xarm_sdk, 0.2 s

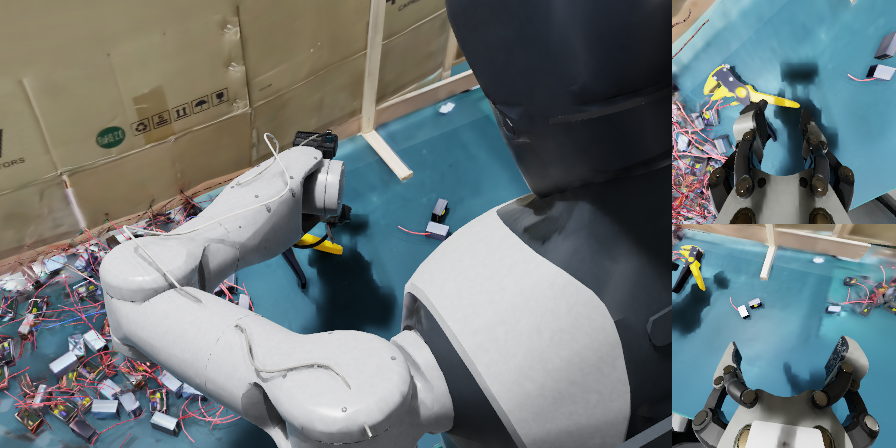R 355 -349 169, 78 21 -60, 25 -97 -1, 121. L 496 7 95, 39 -29 -87, -59 -81 1, 40. Camera -280 410 1171, 55 -30 -78, -48 -88 0
right.set_servo_cartesian([355.4, -348.8, 169.2, -179.4, -53.4, 14.3])
right.set_gripper_position(850)
left.set_servo_cartesian([496.0, 7.3, 94.8, 179.2, -29.1, -35.5])
left.set_gripper_position(285)

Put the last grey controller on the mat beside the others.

left.set_servo_cartesian([506.2, 35.0, 93.1, 179.6, -28.4, -33.4])
left.set_gripper_position(281)
